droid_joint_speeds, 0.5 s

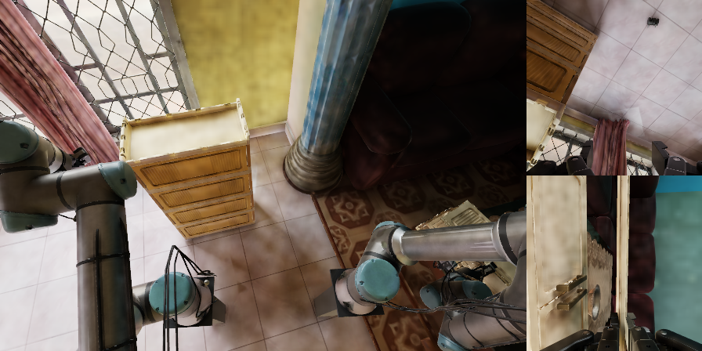R joints -37 -65 145 -66 35 -103, 52 -810 645, 31 -94 -14, 6 -13 99, 10. L joints 102 -125 112 -104 -76 -27, 297 566 1025, 37 33 -87, -67 74 0, 64. Camera -124 43 1628, 54 -3 -84, -6 -100 0

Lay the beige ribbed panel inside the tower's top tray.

[0.35, -0.23, 0.11, 0.08, 0.49, 0.11, 1.00, 0.00, 0.00, 0.00, 0.00, 0.00, 0.00, 0.26]
